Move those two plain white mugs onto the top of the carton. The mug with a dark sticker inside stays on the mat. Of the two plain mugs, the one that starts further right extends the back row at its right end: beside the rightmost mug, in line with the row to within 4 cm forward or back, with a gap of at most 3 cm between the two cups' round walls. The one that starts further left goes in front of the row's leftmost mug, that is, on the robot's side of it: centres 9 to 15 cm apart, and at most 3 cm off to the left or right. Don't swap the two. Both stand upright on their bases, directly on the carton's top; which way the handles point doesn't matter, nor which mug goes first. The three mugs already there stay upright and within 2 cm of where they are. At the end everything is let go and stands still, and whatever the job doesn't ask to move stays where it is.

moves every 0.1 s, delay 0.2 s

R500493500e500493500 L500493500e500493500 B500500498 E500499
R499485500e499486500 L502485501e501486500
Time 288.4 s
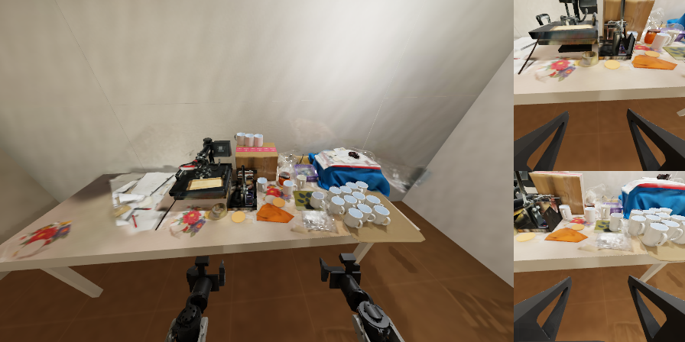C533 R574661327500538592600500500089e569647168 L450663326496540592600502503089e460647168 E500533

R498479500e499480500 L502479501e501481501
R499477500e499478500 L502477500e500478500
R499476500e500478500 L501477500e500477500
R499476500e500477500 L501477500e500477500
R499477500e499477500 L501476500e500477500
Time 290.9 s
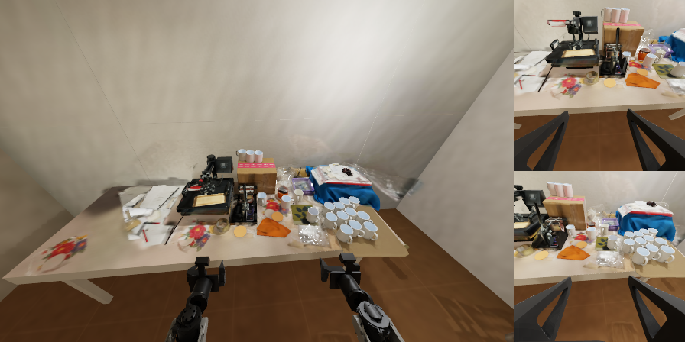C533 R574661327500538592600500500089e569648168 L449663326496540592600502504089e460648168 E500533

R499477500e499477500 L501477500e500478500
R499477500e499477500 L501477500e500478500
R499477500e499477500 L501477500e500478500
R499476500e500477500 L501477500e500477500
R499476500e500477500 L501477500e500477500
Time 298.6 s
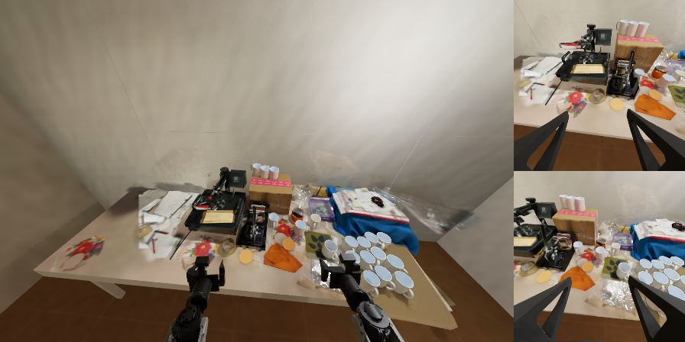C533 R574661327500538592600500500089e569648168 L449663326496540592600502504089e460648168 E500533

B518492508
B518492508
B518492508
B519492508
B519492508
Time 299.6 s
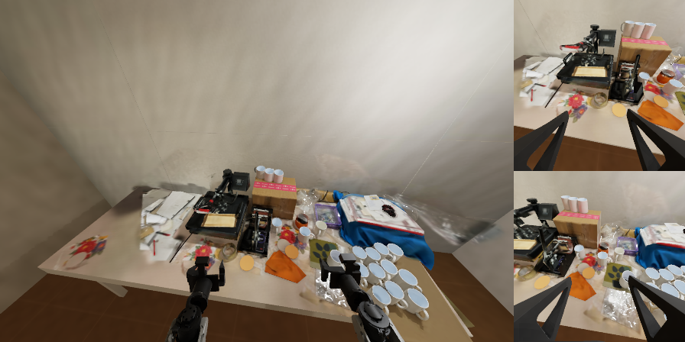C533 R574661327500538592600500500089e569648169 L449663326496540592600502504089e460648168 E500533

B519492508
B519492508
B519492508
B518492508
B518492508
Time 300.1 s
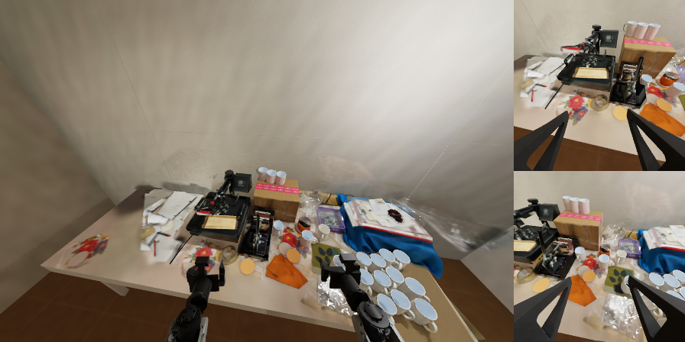C533 R574661327500538592600500500089e569648168 L449663326496540592600502504089e460648168 E500533

B518492508
B518492508
B518492508
B518492508
B518492508
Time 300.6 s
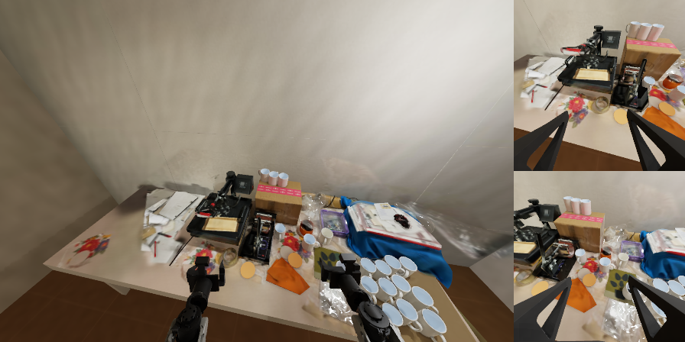C533 R574661327500538592600500500089e569648168 L449663326496540592600502504089e460648168 E500533

B519492508
B519492508
B519492508
B518492508
B518492508
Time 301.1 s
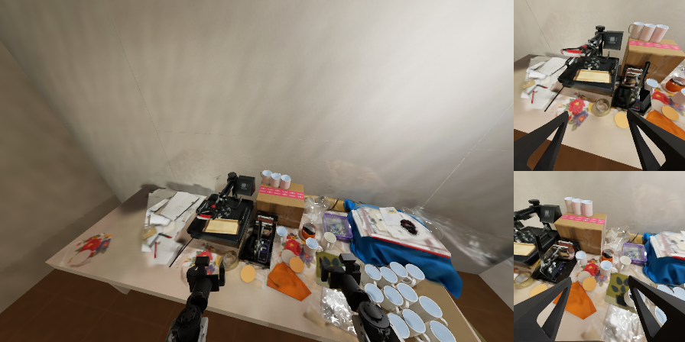C533 R574661327500538592600500500089e569648168 L449663326496540592600502504089e460648168 E500533

B518492508
B518493509
B518493509
B518492508
B518492508
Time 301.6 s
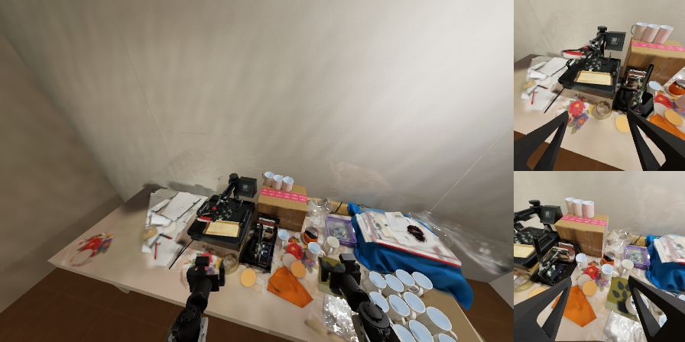C533 R574661327500538592600500500089e569648168 L449663326496540592600502504089e460648168 E500533

B519492508
B519492508
B519492508
B518492508
B518492508
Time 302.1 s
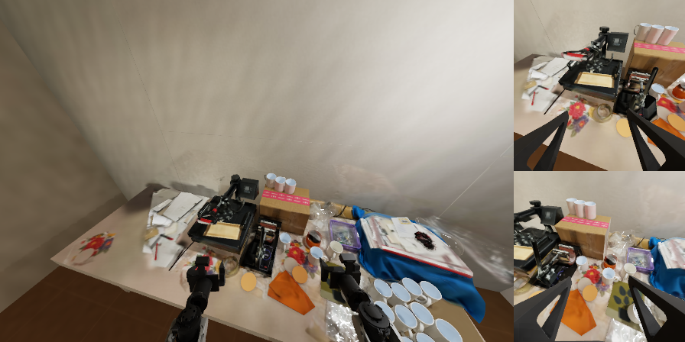C533 R574661327500538592600500500089e569648168 L449663326496540592600502504089e460648168 E500533

B518492508
B518492508
B518492508
B518492508
B518492508
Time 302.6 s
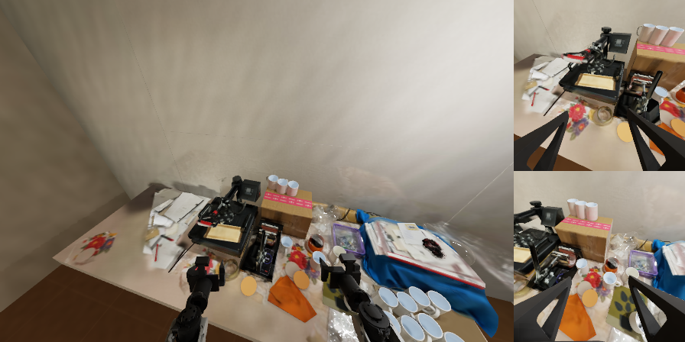C533 R574661327500538592600500500089e569648168 L449663326496540592600502504089e460648168 E500533

B519492508
B519492508
B519492509
B518492508
B518492508
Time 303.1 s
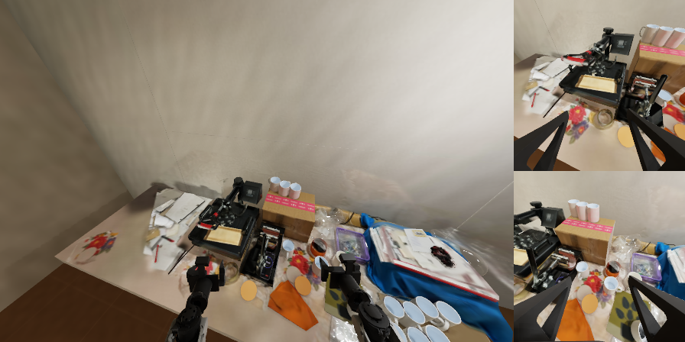C533 R574661327500538592600500500089e569648168 L449663326496540592600502504089e460648168 E500533

B518492508
B518492508
B518492508
B518492508
B518492508
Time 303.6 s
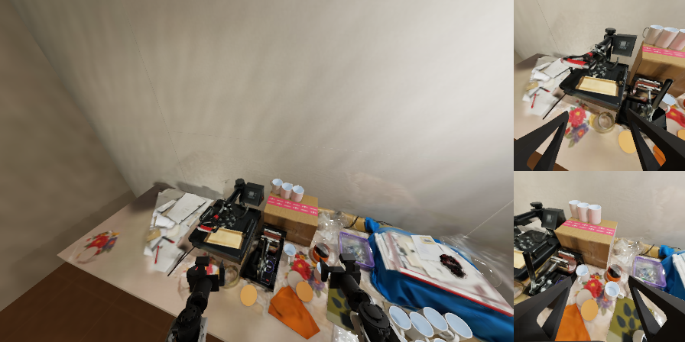C533 R574661327500538592600500500089e569648168 L449663326496540592600502504089e460648168 E500533

B518492508
B518492509
B518492508
B518492508
B519493508
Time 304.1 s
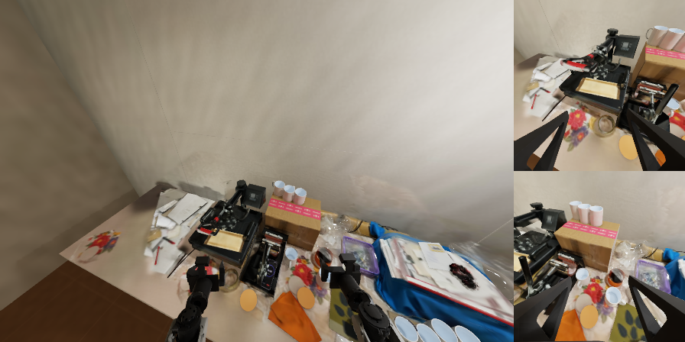C533 R574661327500538592600500500089e569648168 L449663326496540592600502504089e460648168 E500533

B514494506
B509496504
B505498502
hold
hold
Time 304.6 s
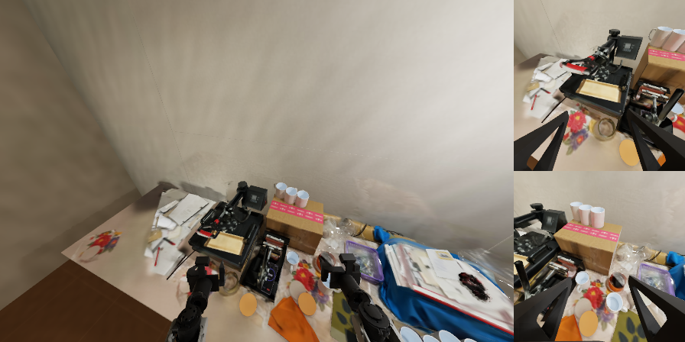C533 R574661327500538592600500500089e569648168 L449663326496540592600502504089e460648168 E499535

hold
E375603
E375603
E412559
E474510
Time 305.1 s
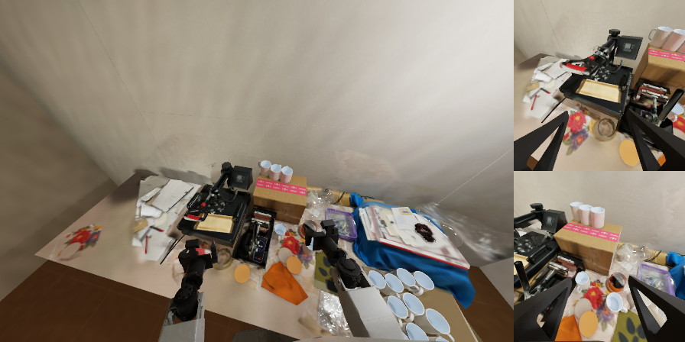C552 R541657340468538587594500534089e590644189 L424659296465540585593502537089e487644151 E489544

hold
hold
R500499500500500500460
R499499500500499500460
R498501501500497498468
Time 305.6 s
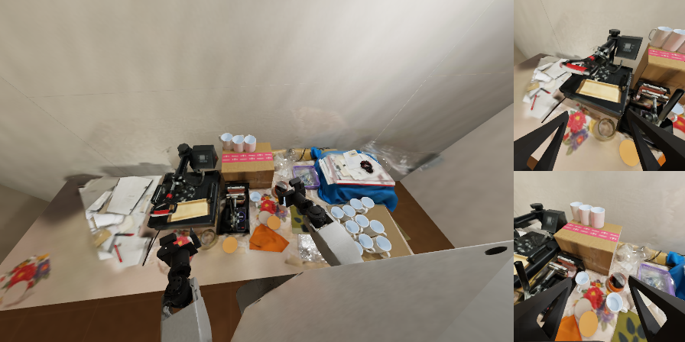C554 R531657342460538584590500543075e595644197 L418659287457540581589502546089e495644149 E475554

R497504502500494496489
R495509504500489493500e530500523
R493513505500486491500
R492516508500482488500
R492516509500482487500
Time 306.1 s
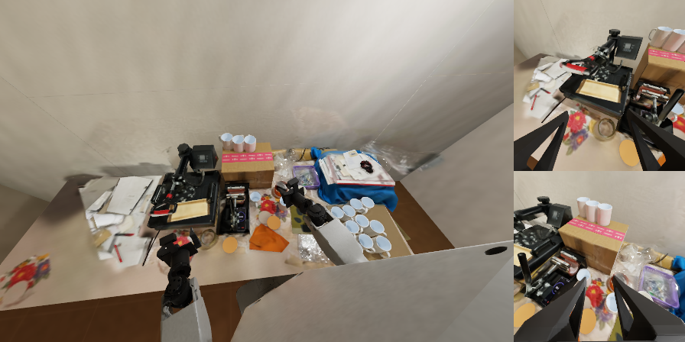C554 R528661342452542577583494555042e602644203 L418659287457540581589502546089e495644149 E475554

R494510508500487491500
R495511509501486490500
R491515506500483489500
R493513506500486491500
R497511512501486490500
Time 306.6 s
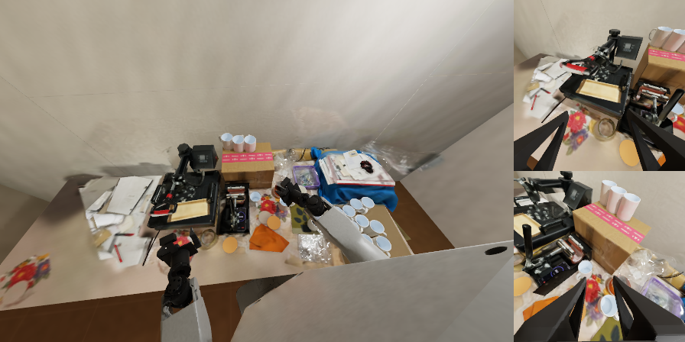C554 R523669343440552560562483577042e617643221 L418659287457540581589502546089e495644149 E475554

R493515510501481488500
R489520509500477486500
R494518516501478485500
R495515518502479485500
R494513519502479486500
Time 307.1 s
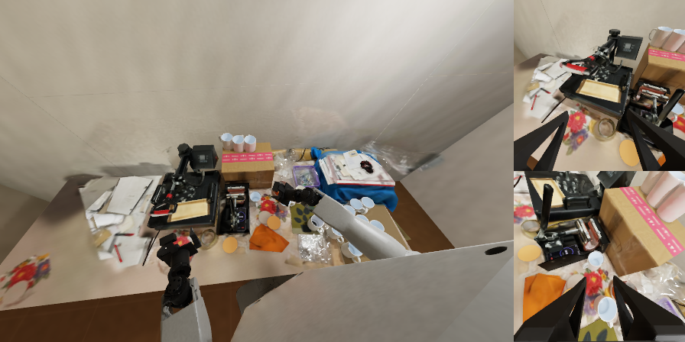C554 R518680344435566538529475593042e627639244 L418659287457540581589502546089e495644149 E475554

R492512515501481488500
R496507514502487491500
R495506514502488492500
R496505508501490494500
R495510508500488492500
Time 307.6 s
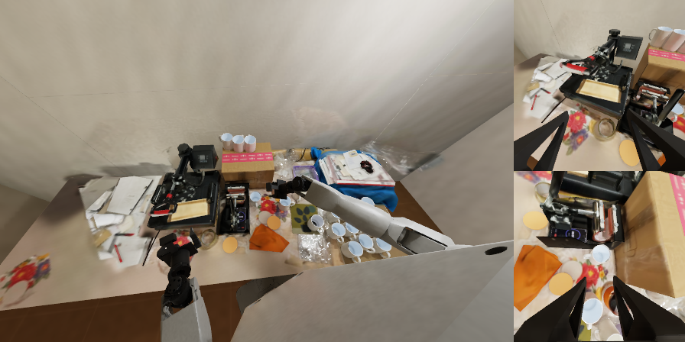C554 R515687349440577520495471596042e629634267 L418659288457540581589502546089e495644149 E475554

R497504510501491494500
R495506513501488493500
R496503510501490495500
R495509512501487491500
R492510511501484490500
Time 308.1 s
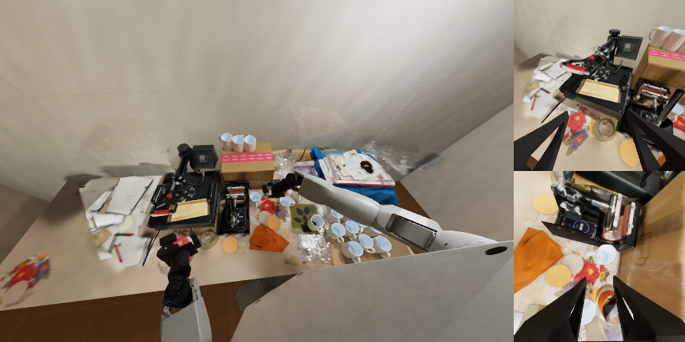C554 R512694350447584507473475593042e624632278 L418659288457540581589502546089e495644149 E475554

R492509510500487492500
R490505516501487492500
R489511513501483490500
R488515512501481488500
R485511512500482490500
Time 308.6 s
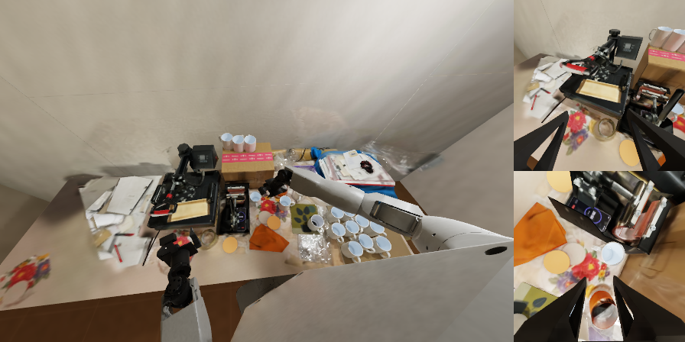C554 R511702353463593494445483582042e615630290 L418659288457540581589502546089e495644149 E475554

R486508512500484492500
R488507513501486492500
R490506509501488493500
R490506507500489494500
R492504505500492495500
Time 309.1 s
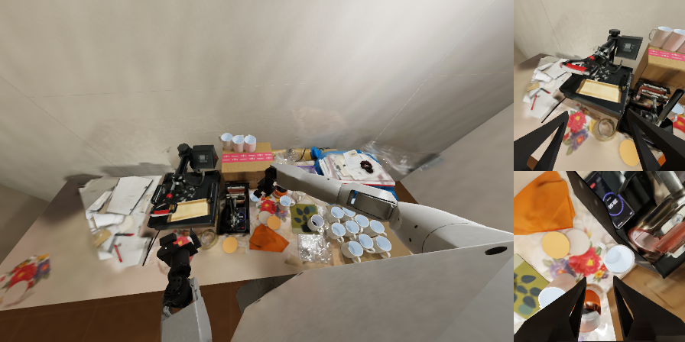C554 R506709356481597486422494563042e601629300 L418659288457540581589502546089e495644149 E475554

R494503505500494496500
R496501504500495498500
R498500503500497498500
R498499502
R498499502
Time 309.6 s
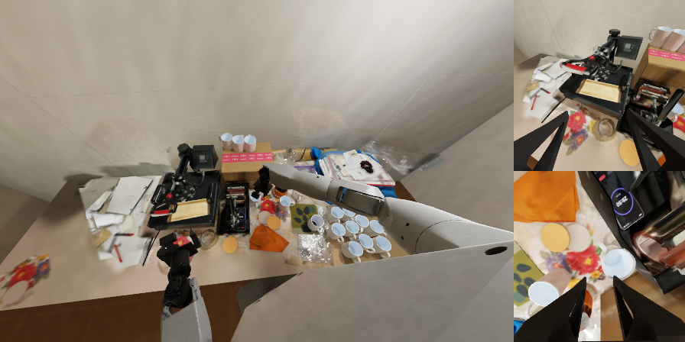C554 R504712357489598484416499554042e594628303 L418659288457540581589502546089e495644149 E475554

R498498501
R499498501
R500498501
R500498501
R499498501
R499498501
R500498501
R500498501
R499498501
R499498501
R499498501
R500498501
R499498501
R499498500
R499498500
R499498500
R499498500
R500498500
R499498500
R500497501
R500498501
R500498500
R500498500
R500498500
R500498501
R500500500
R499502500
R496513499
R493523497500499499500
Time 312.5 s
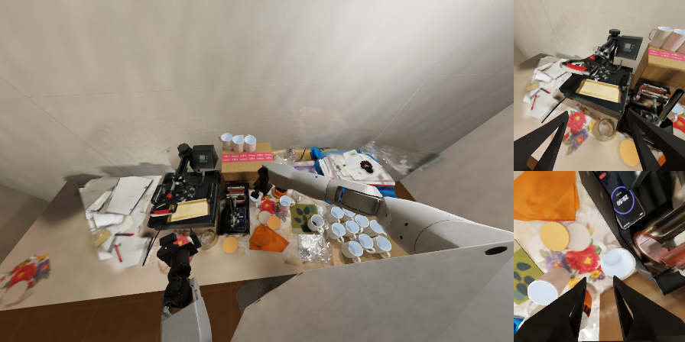C554 R504713358490598484416500554042e591629303 L418659288457540581589502546089e495644149 E475554

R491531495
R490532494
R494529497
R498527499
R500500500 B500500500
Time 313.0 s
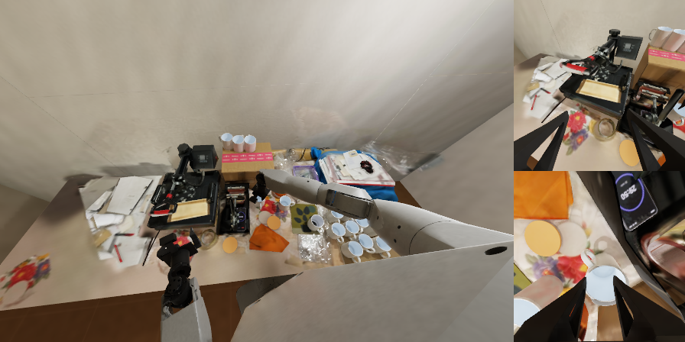C554 R501727356491598483415501553042e585631302 L418659288457540581589502546089e495644149 E475554

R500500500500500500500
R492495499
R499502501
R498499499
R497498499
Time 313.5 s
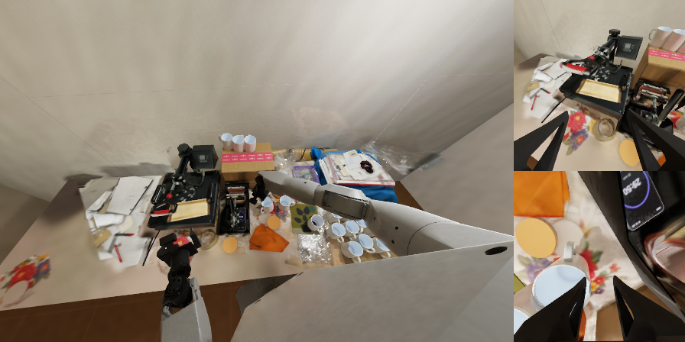C554 R501729357491598484415501552042e582632301 L418659288457540581589502546089e495644149 E475554

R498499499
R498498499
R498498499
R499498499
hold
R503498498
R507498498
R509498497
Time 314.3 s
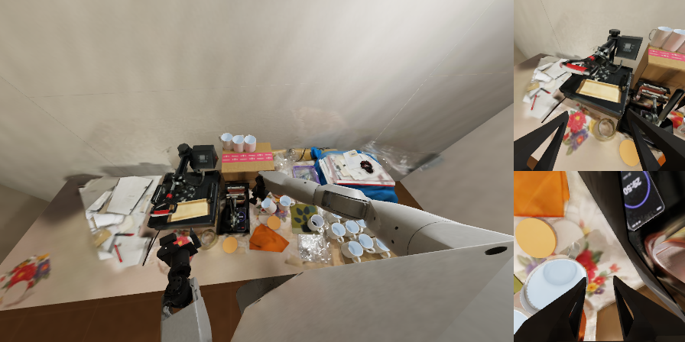C554 R501729356491598484415500552042e583632301 L418659288457540581589502546089e495644149 E475554

R515500498
R517502496
R515501496
R513500496
R513499497
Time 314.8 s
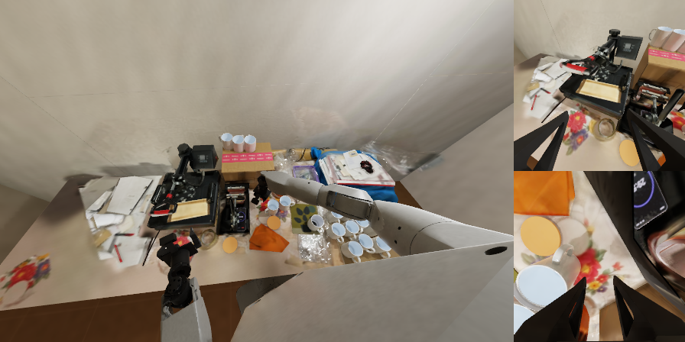C554 R505728356490598485414500552042e587632301 L418659288457540581589502546089e495644149 E475554

R513499497
R514500497
R511500497
R508500497
R504497498
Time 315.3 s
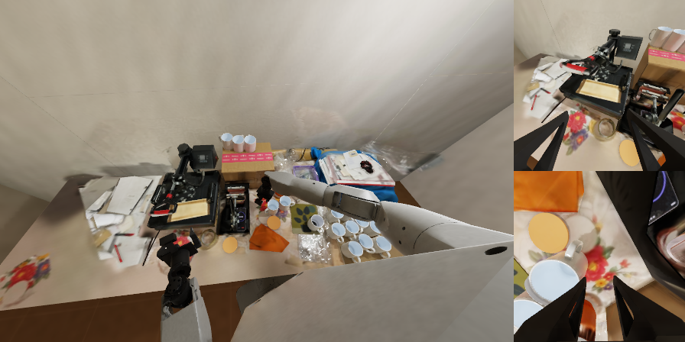C554 R510728355490598485414500552042e592631300 L418659288457540581589502546089e495644149 E475554

R502494498
R503481498
R504469498
R512468494499510501500
R520474489499519501500
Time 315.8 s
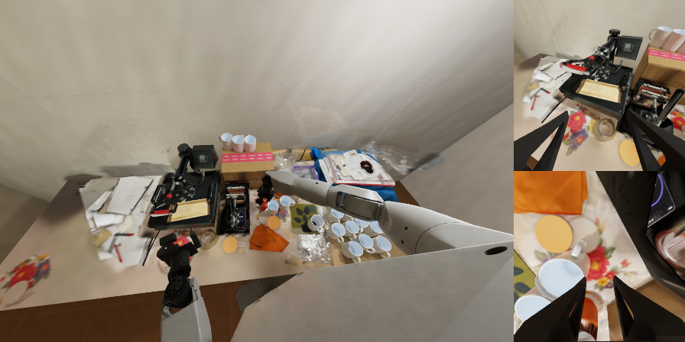C554 R510721354489598484414499551042e597631299 L418659288457540581589502546089e495644149 E475554

R529487478497522501500
R533497472496522500500
R531503471496521500500
R526502475497519501500
R521500481498514501500
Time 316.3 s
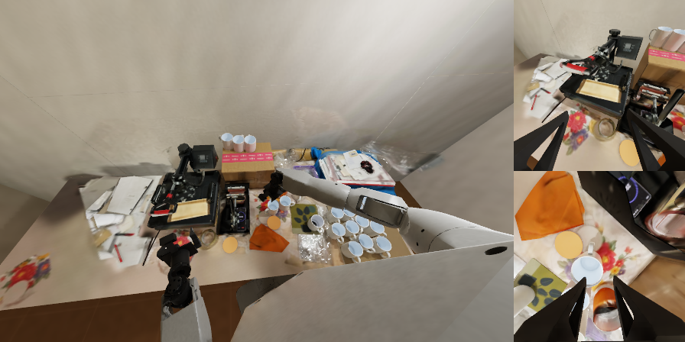C554 R520713347481597487439499580042e612630292 L418659288457540581589502546089e495644149 E475554

R518500484499510500500
R512500489499505500500
R507500493
R504499497
R502498499
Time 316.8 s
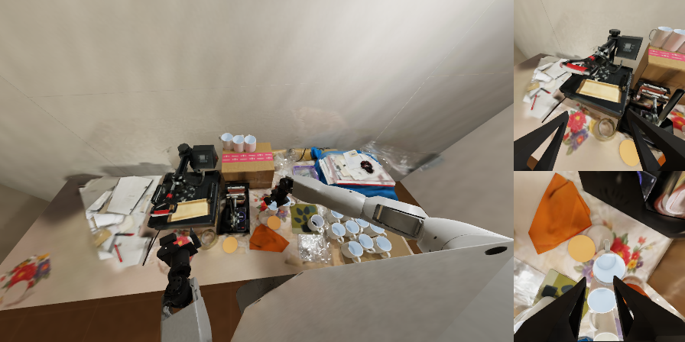C554 R526713341479597488452500588042e621630285 L418659288457540581589502546089e495644149 E475554

R502498499
R502499499
R502499499
R502499499
R502499499
R502499499
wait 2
R500498501
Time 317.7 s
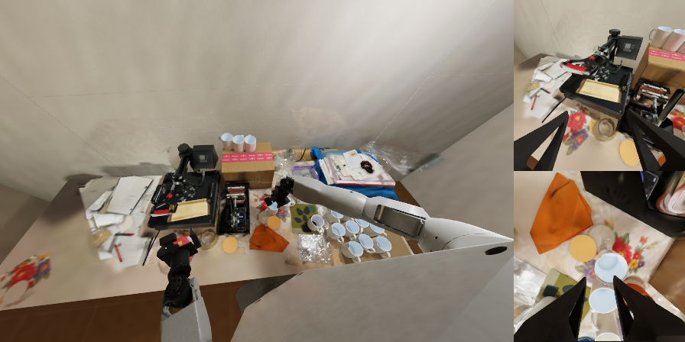C554 R527713340479597488453500588042e621630285 L418659288457540581589502546089e495644149 E475554

R500498501
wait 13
R500500500
R500502499
R499513497
R499524495
R499531493500500499500
R497534489
R497533491
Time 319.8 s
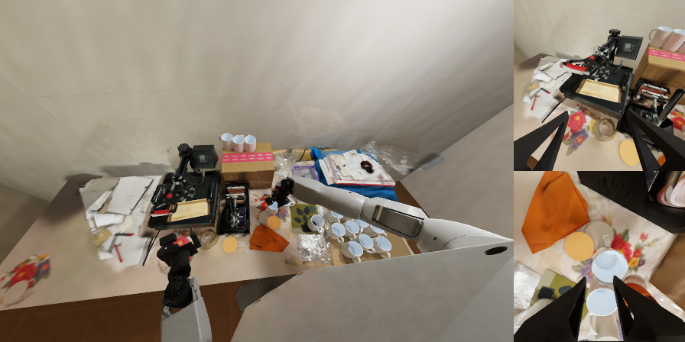C554 R528720342478597490454499589042e620632284 L418659288457540581589502546089e495644149 E475554

R498529495
R499522497
R498516497
R497509498
R497505498
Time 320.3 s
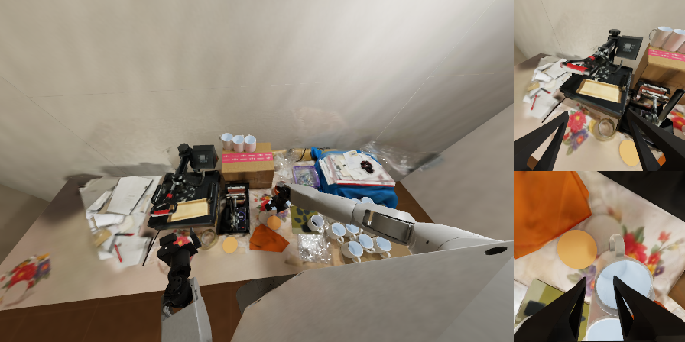C554 R528733340479597489454500589042e615635281 L418659288457540581589502546089e495644149 E475554

R498502498500500500460
R498500499500500500460
R499500499500499500473
R499500499500500500493
R499499499500500500493
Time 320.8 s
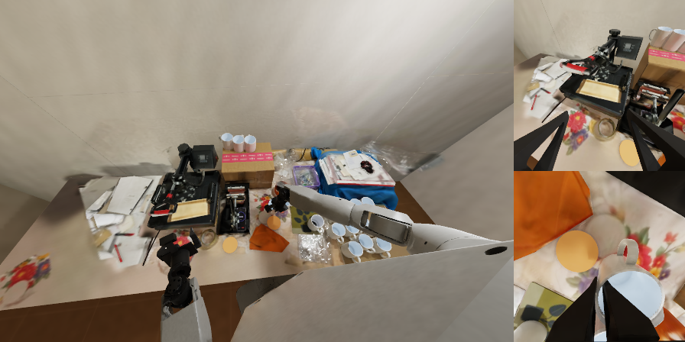C554 R527735339479597489454500589008e613636281 L418659288457540581589502546089e495644149 E475554

R499500499500500500493
R498499499
R499498499
R498492498
R497487498
R494474497
R497465500
R497450504
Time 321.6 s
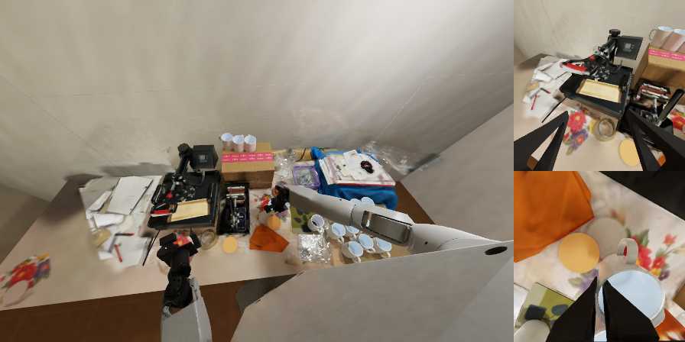C554 R526732337479597488453501588008e615635281 L418659288457540581589502546089e495644149 E475554

R498441505
R495431505
R493427506501500500493
R485425512502504501493
R478423520503508502493
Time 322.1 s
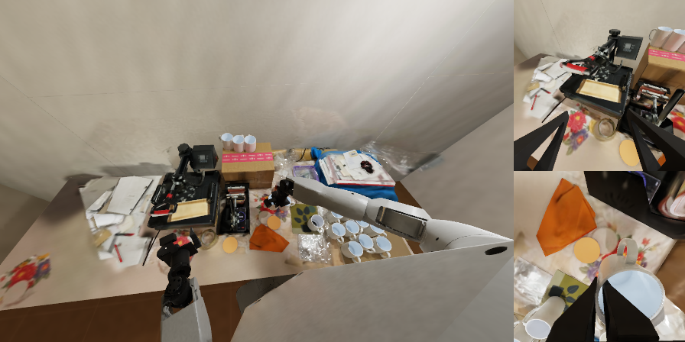C554 R526705337481597487454503589008e622629285 L418659288457540581589502546089e495644149 E475554

R472426526503510502493
R467428526501510501493
R461433531502511501493
R455434535503511502493
R447444539503511503493
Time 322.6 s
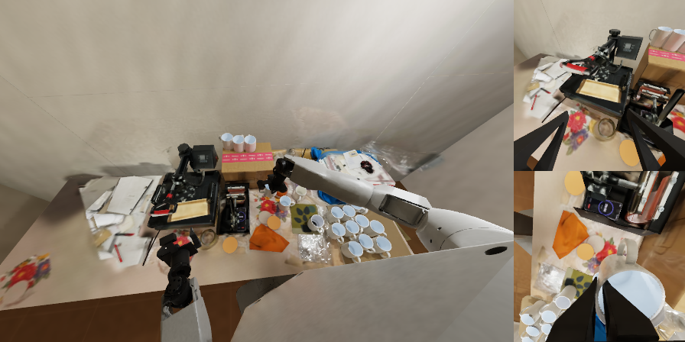C554 R515673347480597490471504596008e617624296 L418659288457540581589502546089e495644149 E475554

R443454542502511502493
R438468546502512501493
R434475547501512502493e416506517
R430485546501512502493e407510507
R427493545500513502493e400507502
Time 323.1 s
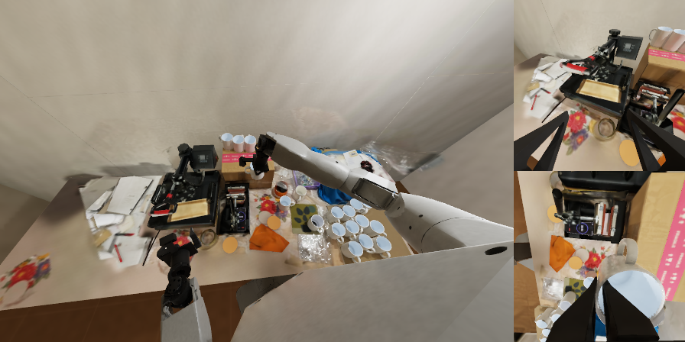C554 R493657365478598498489500599008e595623309 L418659288457540581589502546089e495644149 E475554

R425500545499513501493e396501501
R421502546499514501494e393492501
R421501546500512502494e395484502
R422500545500511502494e396475503
R428500540500508501493e403470503
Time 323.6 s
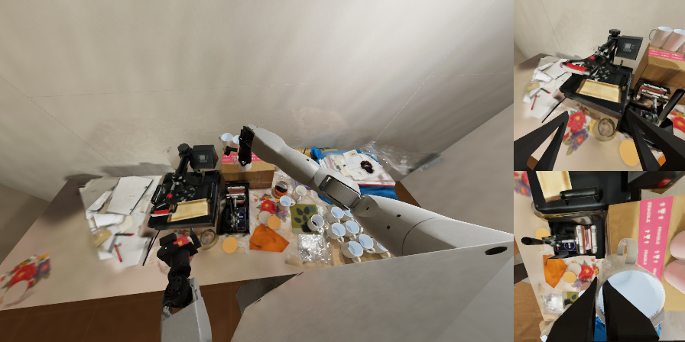C554 R474659380477597501504500600008e566624310 L418659288457540581589502546089e495644149 E475554

R433499534500505501494e410465503
R441497527e423463503
R449495521e435463503
R460492514e452468503
R472489507
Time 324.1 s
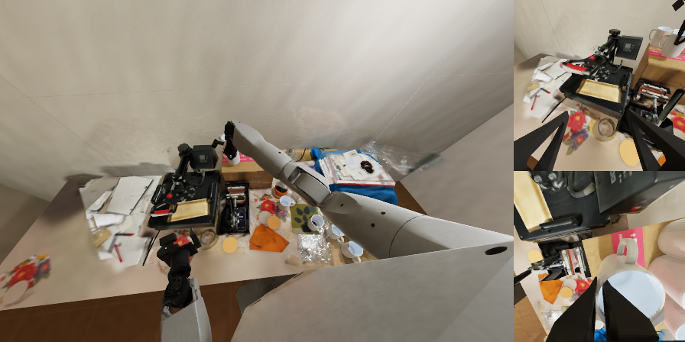C554 R454664395478597502513501599008e540616311 L418659288457540581589502546089e495644149 E475554

R483489505
R492493507
R495493505
R495491504
R494490503
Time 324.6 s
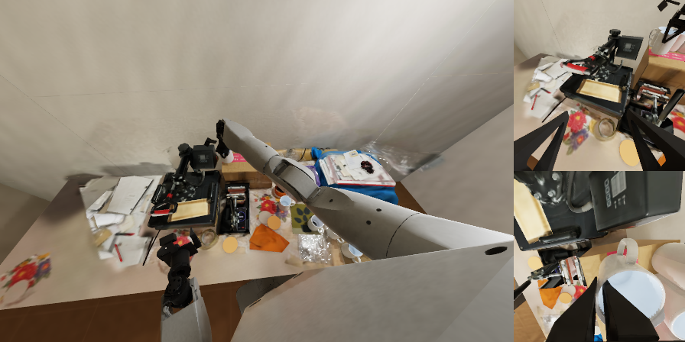C554 R448664397478597502513501599008e528608311 L418659288457540581589502546089e495644149 E475554

R494489502
R494489502
R494490502
R494490501
R494490501
R494490502
R495490502
R494490502
R495490502
R494490501
R495490502
R494489502
R494490501
R495490502
R495490502
R494490501
R494490501
R495490502
R495489502
R494490501
R494490502
R495490502
R495490502
R495489502
R495492504
R495494505
R495494506
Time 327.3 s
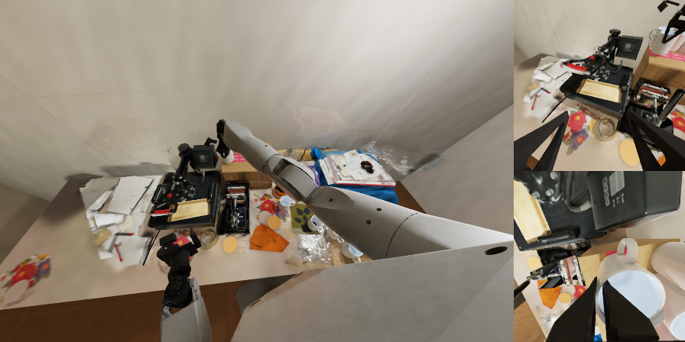C554 R448664397478597502513501599008e527607312 L418659288457540581589502546089e495644149 E475554

R494495505
R494495505
R494494504
R494495503
R494496504
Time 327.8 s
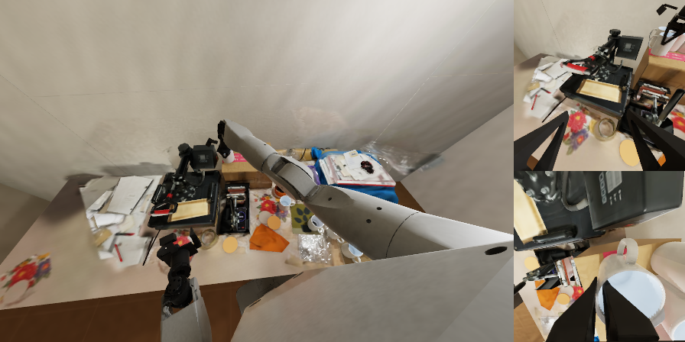C554 R448666399478597502513501599008e526605312 L418659288457540581589502546089e495644149 E475554

R494496503
R500500500500500500493
R500500500
hold
R498497500
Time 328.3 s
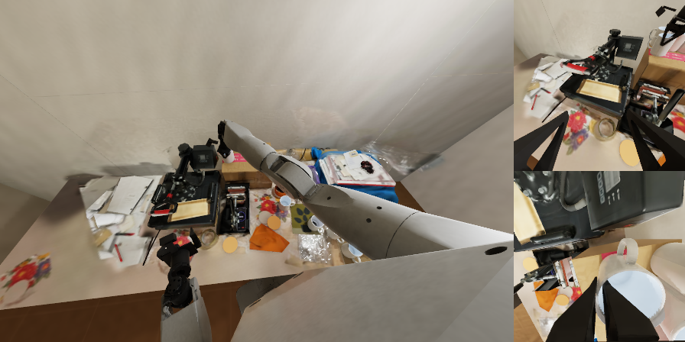C554 R448667400477597502513501599008e525604312 L418659288457540581589502546089e495644149 E475554

R499498500
R498498500
R499498500501500500526
R499498500501500500526
R499499500500500500520
R498498499
R499498499
R499499499
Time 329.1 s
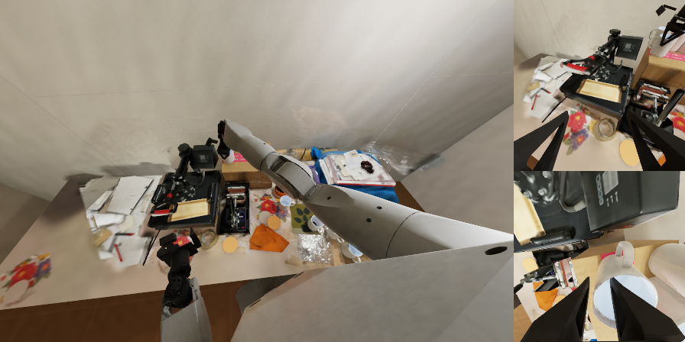C554 R448667400477597503513501599032e525604312 L418659288457540581589502546089e495644149 E475554

R499498499
R499497499
R499497499
R498492499
R498486499
R498475499
R500468500
R511462496
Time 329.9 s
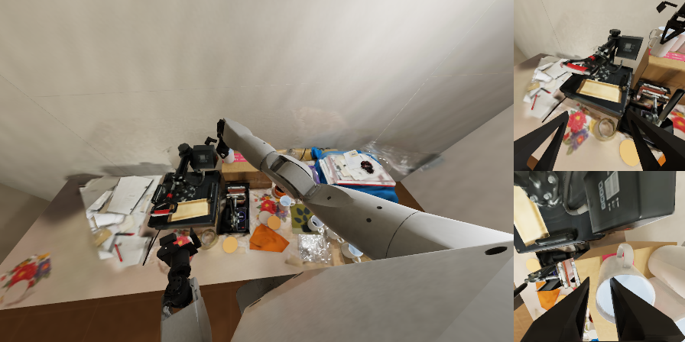C554 R447662399476597501513502599032e527605313 L418659288457540581589502546089e495644149 E475554

R521459491
R541477484
R559504476
R569525467500500498511
R571533464499500498510e568548471
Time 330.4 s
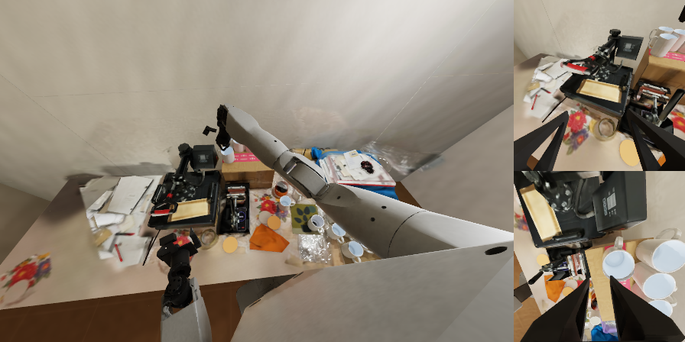C554 R457644393474596503512500599032e543613313 L418659288457540581589502546089e495644149 E475554

R566534463500500499506e563543466
R564534461e563539462
R566541459e563536457
R568546458e562534452
R571553458e560532446
